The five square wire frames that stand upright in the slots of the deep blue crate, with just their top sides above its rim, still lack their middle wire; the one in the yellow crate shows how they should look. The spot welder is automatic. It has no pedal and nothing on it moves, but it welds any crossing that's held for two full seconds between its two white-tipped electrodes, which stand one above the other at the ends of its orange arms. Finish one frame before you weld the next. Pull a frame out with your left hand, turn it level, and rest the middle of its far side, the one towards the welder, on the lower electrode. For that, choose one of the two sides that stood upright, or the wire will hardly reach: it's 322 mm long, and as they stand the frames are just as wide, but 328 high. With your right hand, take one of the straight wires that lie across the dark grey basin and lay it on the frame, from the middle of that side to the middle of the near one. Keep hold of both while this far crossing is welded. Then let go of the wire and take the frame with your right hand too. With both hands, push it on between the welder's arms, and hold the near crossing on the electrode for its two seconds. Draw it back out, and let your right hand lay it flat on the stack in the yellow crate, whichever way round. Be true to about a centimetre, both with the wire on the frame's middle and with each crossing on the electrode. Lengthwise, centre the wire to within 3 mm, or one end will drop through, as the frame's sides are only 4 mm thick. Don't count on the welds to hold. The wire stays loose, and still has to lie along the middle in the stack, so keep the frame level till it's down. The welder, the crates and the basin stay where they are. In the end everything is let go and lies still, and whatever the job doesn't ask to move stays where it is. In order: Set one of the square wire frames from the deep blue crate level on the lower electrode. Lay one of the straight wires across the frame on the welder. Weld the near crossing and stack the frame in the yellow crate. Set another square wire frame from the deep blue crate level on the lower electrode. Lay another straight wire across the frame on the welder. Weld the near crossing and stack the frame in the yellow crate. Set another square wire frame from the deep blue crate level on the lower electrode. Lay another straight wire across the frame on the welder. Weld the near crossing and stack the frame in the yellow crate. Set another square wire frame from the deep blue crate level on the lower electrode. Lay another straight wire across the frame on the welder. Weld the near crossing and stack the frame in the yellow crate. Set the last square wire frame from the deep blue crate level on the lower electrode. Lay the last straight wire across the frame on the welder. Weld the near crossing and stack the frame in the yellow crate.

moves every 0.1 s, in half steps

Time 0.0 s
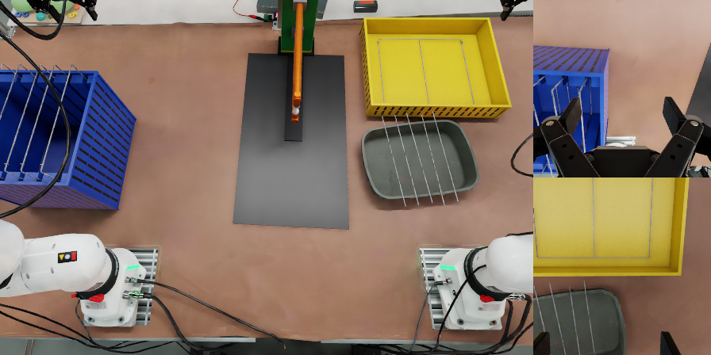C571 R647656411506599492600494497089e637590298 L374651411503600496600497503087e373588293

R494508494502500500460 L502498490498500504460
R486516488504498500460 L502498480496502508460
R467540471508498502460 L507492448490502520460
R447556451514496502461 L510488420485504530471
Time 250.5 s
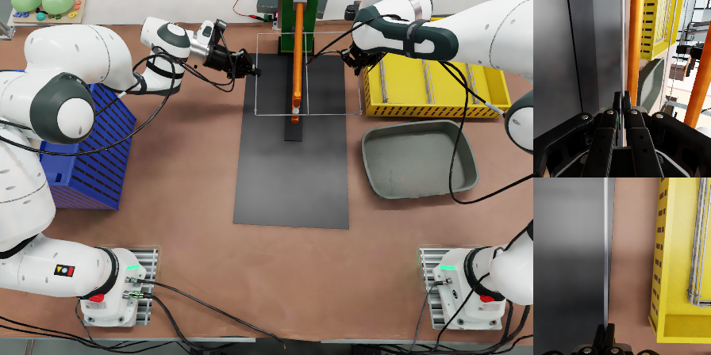C571 R562715418502600496600498500004e615608320 L484716420587549494549413500006e389617330

R455502359506500504496 L557474351502506494493
R453500341506502504496 L548472335502504494493
R454498331506502506496 L542468327504504494493
R456498327506504506496 L536468323504504494493
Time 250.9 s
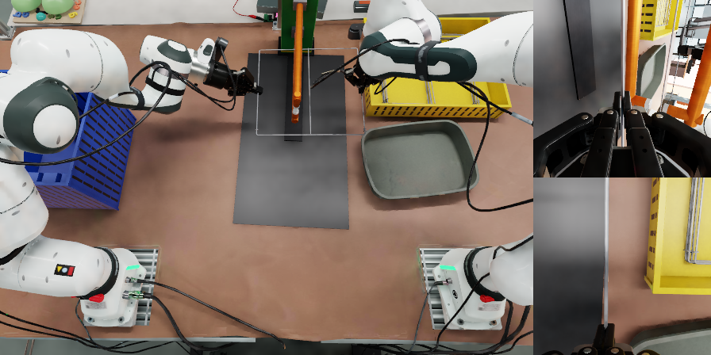C571 R563714402504600497600496499004e618599310 L485716404587549494549413500006e388609323

R458498325504504508496 L532468325504504496493
R460498327504504508496 L528468329504504496493
R464496331504504508496 L524468332504504496493
R466496335506504506496 L518470336504504496493
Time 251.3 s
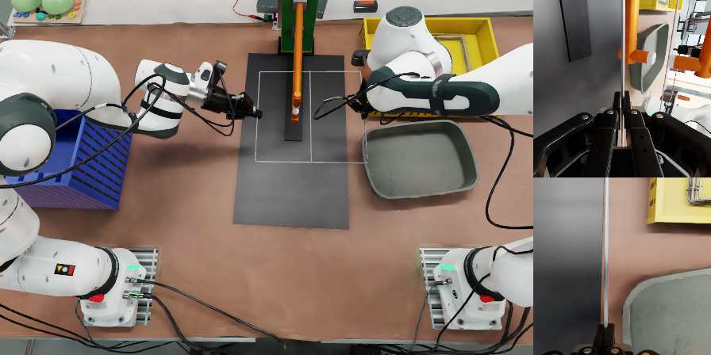C571 R563713376503600495600497498004e622589293 L485715379587549492550413500006e388598310

R467494343506504506496 L515470344506502496493
R471494349506504506496 L511470352506502496493
R473494365506504506496 L509472366506502496493
R475494379506504506496 L507472382506502496493
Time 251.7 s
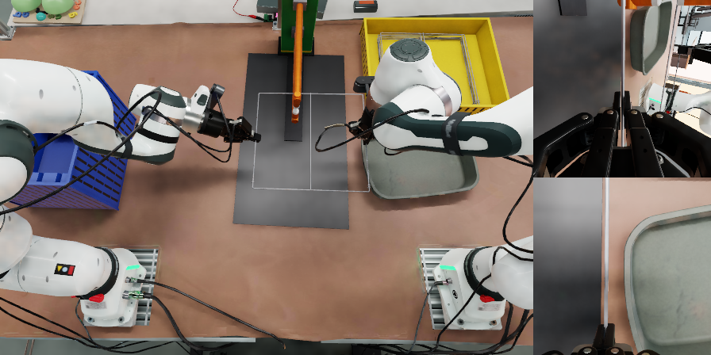C571 R562713355503600495600497497004e625585278 L484714359586550491550413500006e388591298

R478492392506504506496 L504472392506502496493
R480492398506504504496 L504474398506500496493
R484492402506504504496 L502476402506500496493
R488494404506502504496 L502476402506500496493
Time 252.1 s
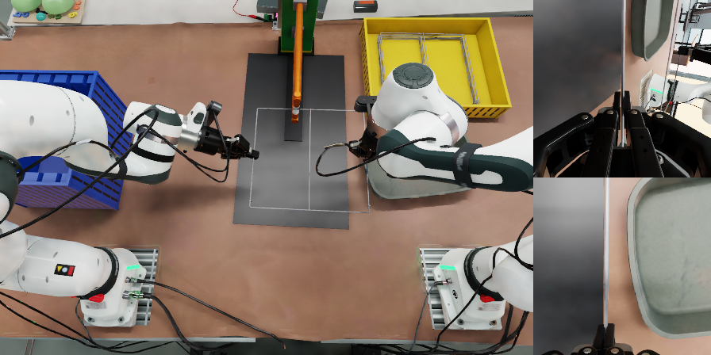C571 R560712341502600495600498496004e629584267 L483713345586550490550413500006e388588289

R492494414506502504496 L502476412506500496493
R498494424506502502496 L502476422508498496493
R501494444506502502496 L501476440508498496493
R503496458 L501478456508498496493
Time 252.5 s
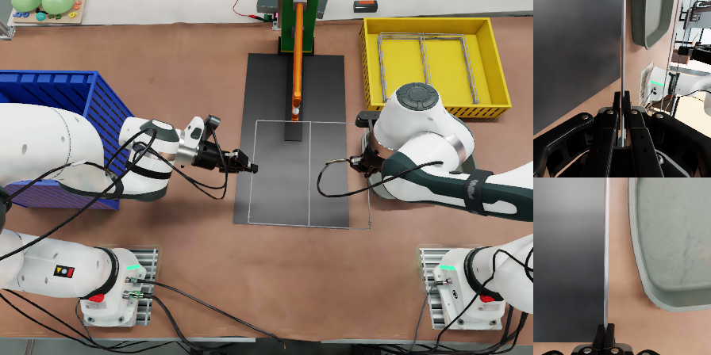C571 R560711331501600496600498496004e632584260 L482713336586550490550413500006e388586281

R505498474 L503480472508500496493
R504500484 L502482484506500496493
R504502490 L502486490506500496493
R504504492 L502486490506500496493
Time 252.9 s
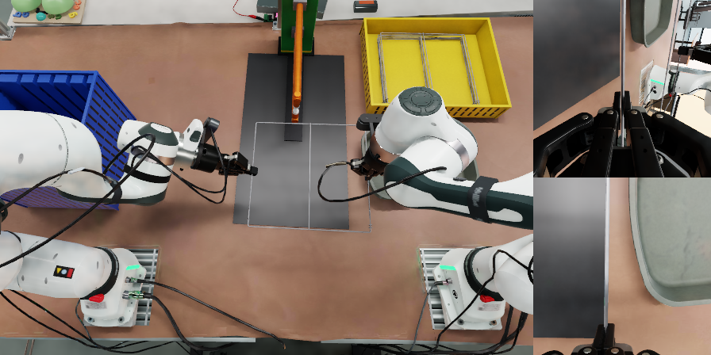C571 R560710329501600497600499496004e634584257 L482712334586550490550413499006e388585278

R504504492 L502488490506500498493
R506504492 L502486490506500498493
R506502494 L504486492506498496493
R506502496 L504486494
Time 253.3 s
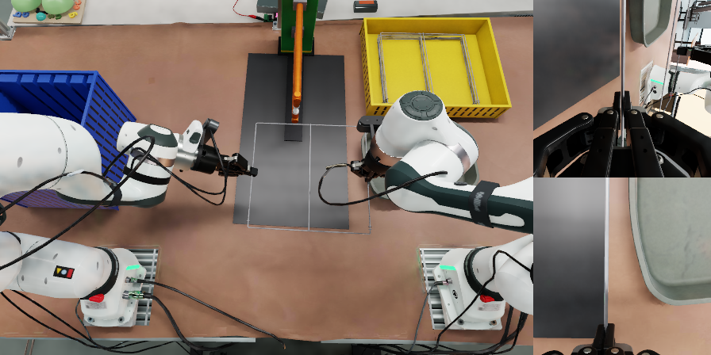C571 R560711328500600498600499495004e634584257 L482711333586549491550413498006e387585276

R506502500 L504488496
R504502502 L502492500
R502502502
R502502502
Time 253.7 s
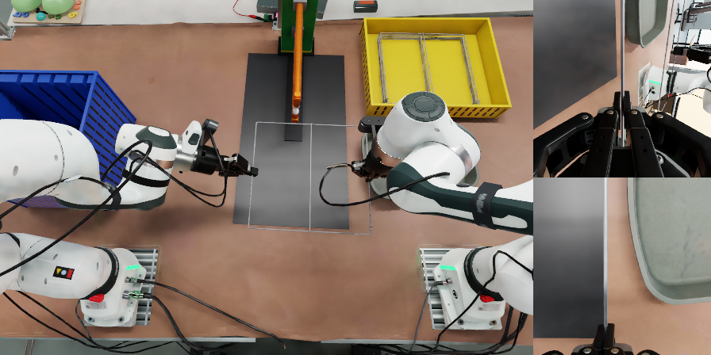C571 R560711328500600498600500495004e635585256 L483710332587549493549413497006e387585274

L500504500
L500504500
L500504500
L500504500
L500504500
L498504500
L498504502
L498504502
L498504502
L498504502
L498504502
L498504502
L498504502
L500504502498500502538
L500504502498500502538
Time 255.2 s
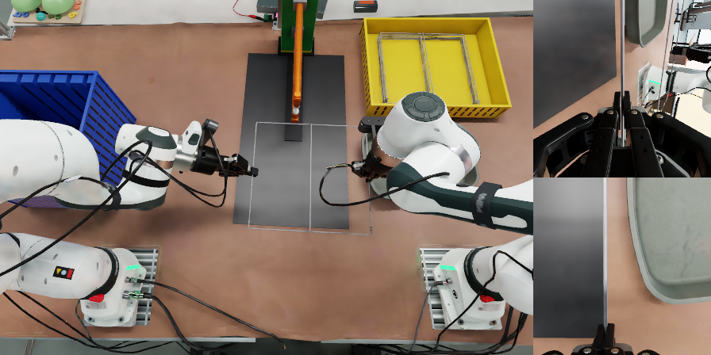C571 R561711327501600497600499495004e635585256 L483710332587549493549413497011e387585274

L500504502498500502538
R494498506 L502504502500502500529
R498494510 L496496500500502500517
R502492514502498504496 L488490500500502500505
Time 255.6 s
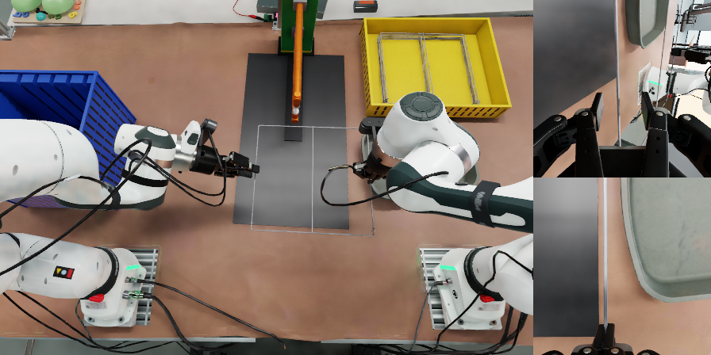C571 R562712327502600496600498495004e635584257 L482710333587549493549413498044e387585274

R524490523502494504496 L466474501
R541488529504490504496 L442456501
R573488540504486504496 L434420501
R597486544504484504496 L432386499
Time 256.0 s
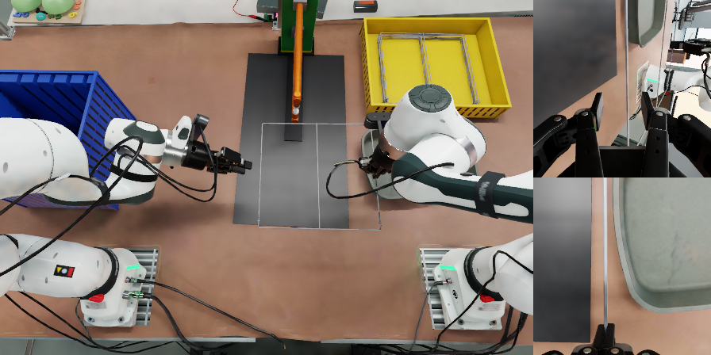C571 R568712332502600495600498499004e636584258 L476706335588547491547412498044e385584270

R625482551504480504496 L448370491
R641478555504478504496 L462368483
R651476555506476504496 L474394479502498506500
R651476553506476504496 L480422478
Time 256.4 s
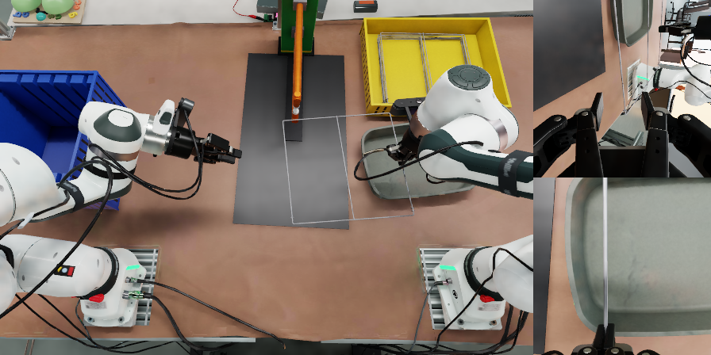C571 R588711342502600495600499509004e640585256 L471690336588547492547412497044e382585253

R649478557506478504496 L484454480
R645480563506478504496 L488476484
R638486579504484504496 L492488486
R632490593504488504496 L494490488
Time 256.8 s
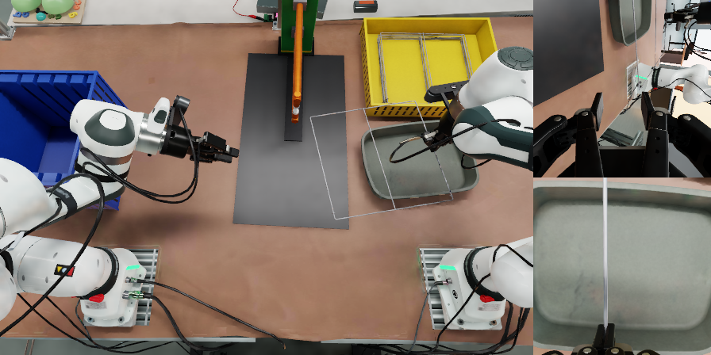C571 R611710352501600496599500517004e642585256 L470687335587548493548412497044e381586246

R624494613504494504496 L496488490
R617502631 L496488490
R611510642502500500496 L498486492
R609518648 L500488494
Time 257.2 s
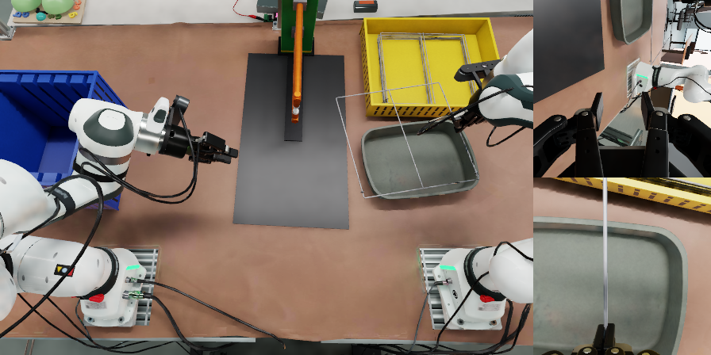C571 R630710367499600497599501517004e641584265 L470686335587549492549413498044e381586246

R605522654500502498496 L500490494
R601522656 L500496494
R593522660502504500496 L500502496
R582520662502506504496 L500504498
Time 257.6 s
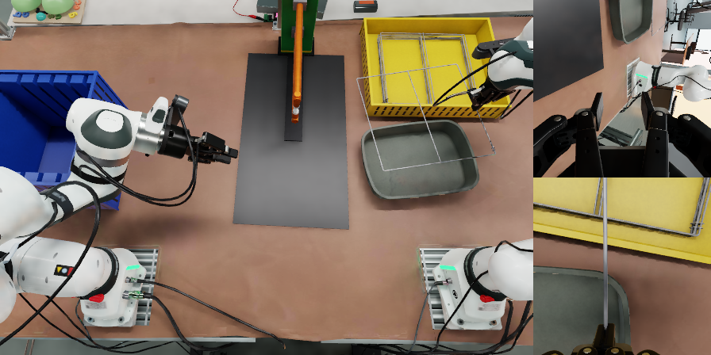C571 R648713387503600497599498514004e639586286 L470685334587549492549413498044e380587243

R574520664502508506496 L500504500
R570522664502508506496 L500504502
R566522663500508506496 L502502504
R562522665500508508496 L502502504
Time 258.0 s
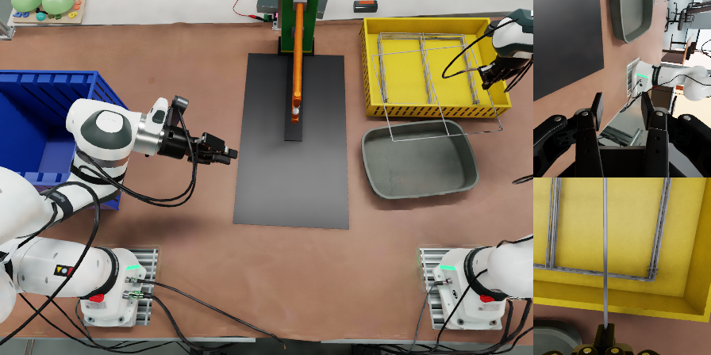C571 R662716408504600497600497509004e637594306 L469685333587549492549413498044e380587243

R556522669502510508496 L502502504
R552524671502510508496 L502502504
R544524669502510510496
R538526667502510510496
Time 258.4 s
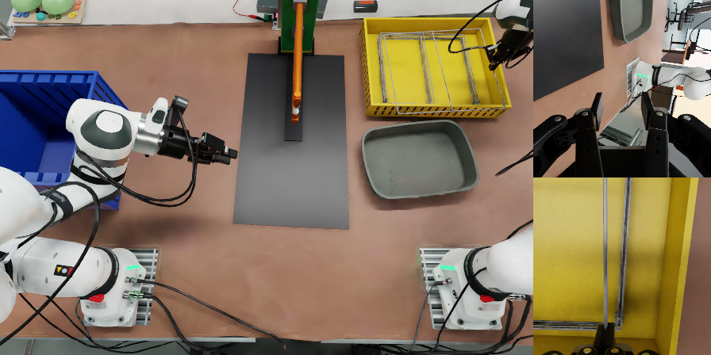C571 R673720428505600496600496502004e639608324 L469685333587549492549413498044e380587243

R527536649504508510496
R517546632506508512496
R502562600506506512496
R492572576506506512496
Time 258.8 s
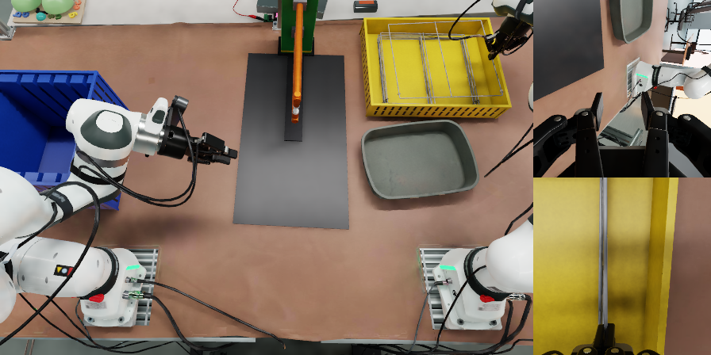C571 R680728443505600495600495499004e643624337 L469685333587549492549413498044e380587243

R483572554506504512496
R475568539506504512496
R473562533508504512496
R473558531510504512496
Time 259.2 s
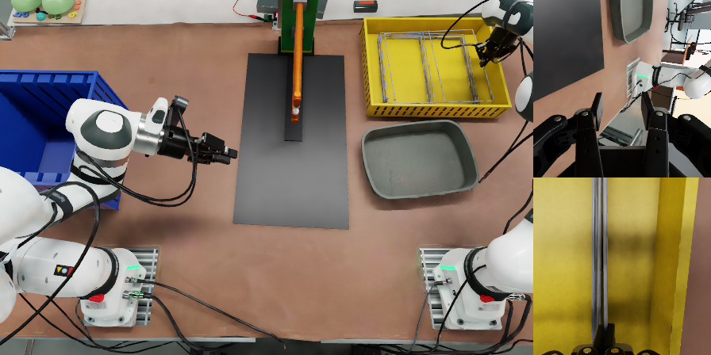C571 R681741445505600494600495500004e644633341 L469685334587549492549413498044e380587243

R473542531510506512496
R475530529510506512496
R475510529510506512496
R475498529510506512496
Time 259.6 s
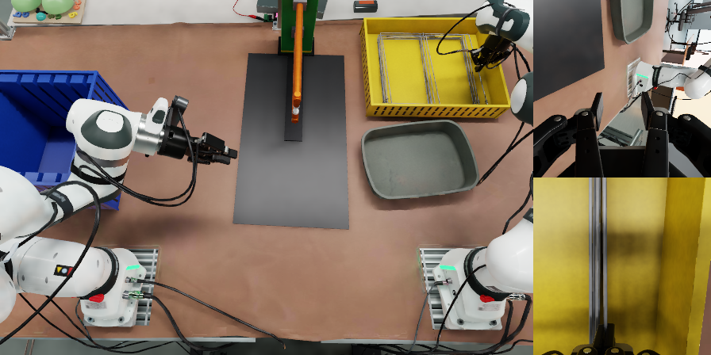C571 R681747445505600494600495499004e645636342 L469685334587549492549413498044e380586243

R475494529510504512496
R475492529510504512496
R475494527508504512496
R475494527508504512496
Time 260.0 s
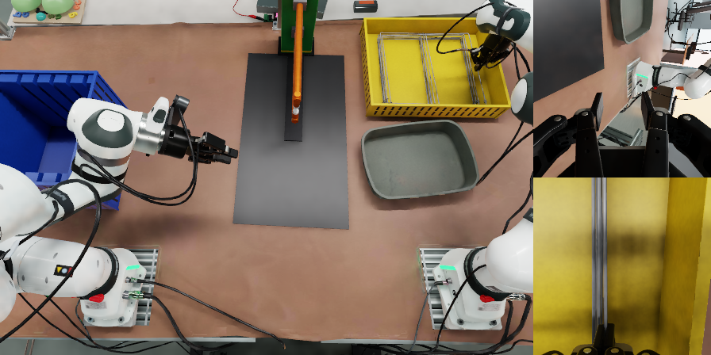C571 R680746446503600495600497498004e645636343 L470685334587549492549413498044e380586244

R479494524508504510496
R488496516504502506496
R494498508
hold
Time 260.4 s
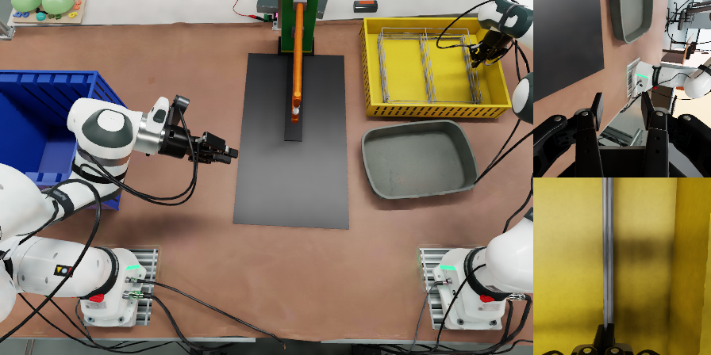C571 R678746449499600498600500497004e646637343 L470685334587549492549413498044e380586244

hold
R498502496
R498500496
hold
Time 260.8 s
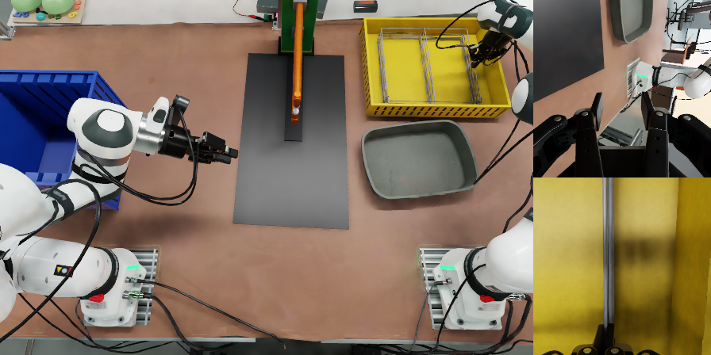C571 R677746449499600497600501497004e646637343 L470685334587549492549413498044e380586244

hold
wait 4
R500498498500500500514
R500498498500500500514
R500498498500500500514
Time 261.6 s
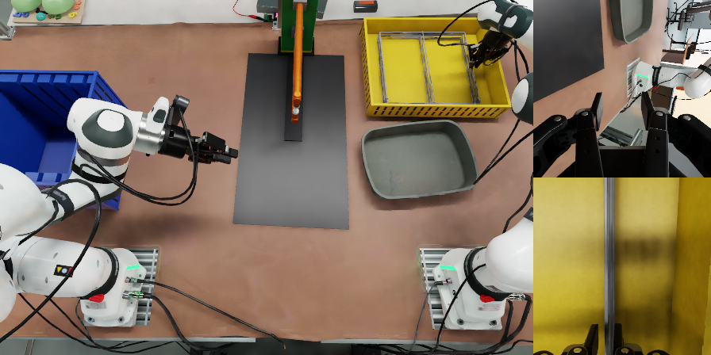C571 R677746449499600497600501497016e646637343 L470685334587549492549413498044e380586244

hold
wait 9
R500490498
R500478498
R500450498
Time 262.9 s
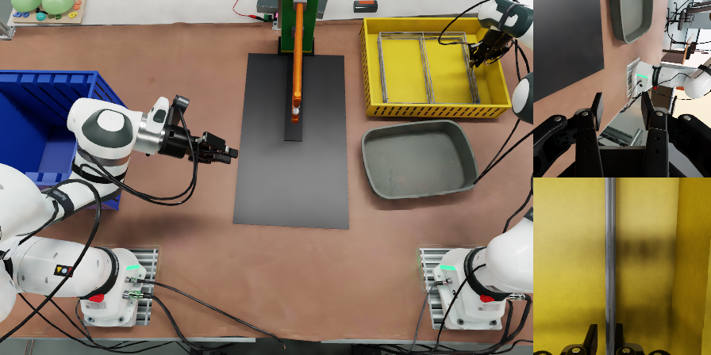C571 R677744449499600497600501497018e646636342 L470685334587549492549413498044e380586244

R502424498
R502390496
R504368496
R506356496500500496527
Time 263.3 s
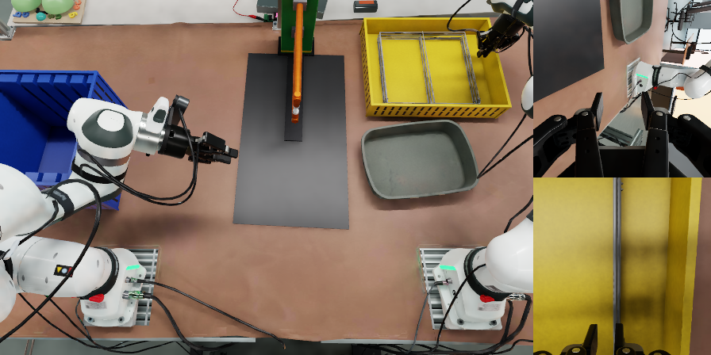C571 R676729449497600498600503497019e646630340 L470685334587549492549413498044e380586244

R508354496500500494527
R512370498498500492526
R514386500498500492512
R516422502498500490500
